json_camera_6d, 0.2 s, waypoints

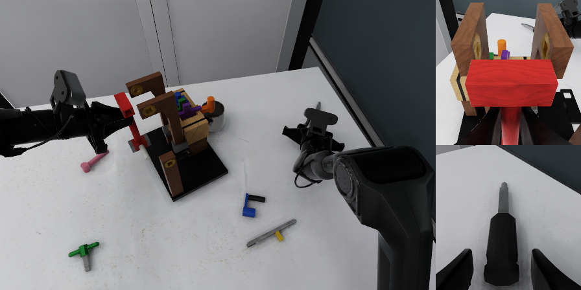R 284 -48 788, 34 -42 84, 92 31 -22, 43. L -200 -60 570, 79 -17 59, 52 70 -50, 16. Camera 646, 0 -58 -81
{"right": {"position": [0.284, -0.048, 0.788], "rotation": [0.171, -0.852, -0.496, 0.925, 0.312, -0.218], "gripper": 0.043}, "left": {"position": [-0.200, -0.060, 0.570], "rotation": [0.327, -0.698, -0.637, 0.516, 0.696, -0.499], "gripper": 0.016}}

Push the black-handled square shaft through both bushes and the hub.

{"right": {"position": [0.284, -0.051, 0.788], "rotation": [0.170, -0.848, -0.503, 0.925, 0.313, -0.215], "gripper": 0.044}, "left": {"position": [-0.200, -0.060, 0.569], "rotation": [0.328, -0.698, -0.637, 0.516, 0.697, -0.498], "gripper": 0.000}}
